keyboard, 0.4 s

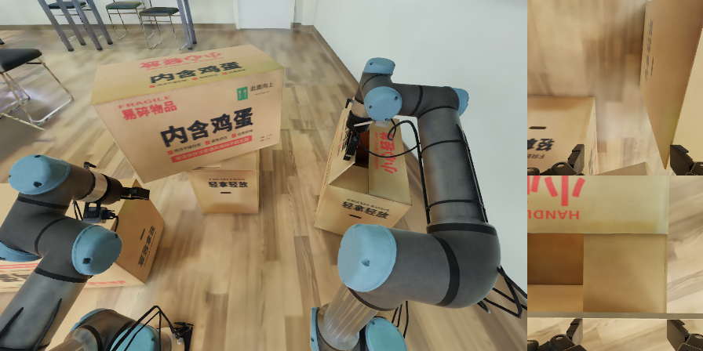R 318 524 607, 0 100 0, -33 0 -95, 88. L -426 550 413, -2 88 48, -100 0 -4, 87. Camera 973, 0 73 68, 100 0 0

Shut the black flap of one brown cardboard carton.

R> d18 f12 s7
